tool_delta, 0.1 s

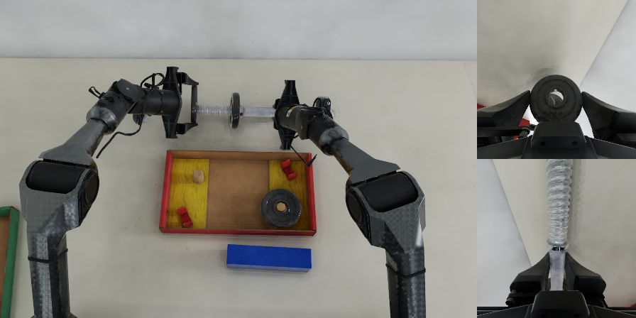R 112 876 536, -23 78 58, -4 59 -81, 24. L -106 846 540, 57 71 41, 3 -51 86, 94. Camera 909, 1 91 42, 100 -1 0

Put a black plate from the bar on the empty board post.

R489500499501498500476 L498493504503498500458
